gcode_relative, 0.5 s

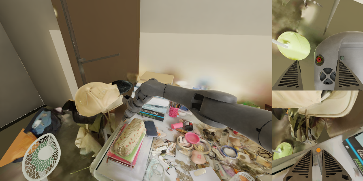R 650 100 42, 34 36 -87, 73 -68 0, 32. L 162 250 -256, 18 1 -98, 1 -100 0, 119. Base. Camera 47 23 645, 86 -1 -51, -1 -100 0

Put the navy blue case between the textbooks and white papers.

T1 G91 G1 X-20.1 Y-82.2 Z52.5 A-4.9 B5.3 C-15.2 S79.9
T2 G91 G1 X0.0 Y0.0 Z0.0 A0.0 B0.0 C0.0 S119.1
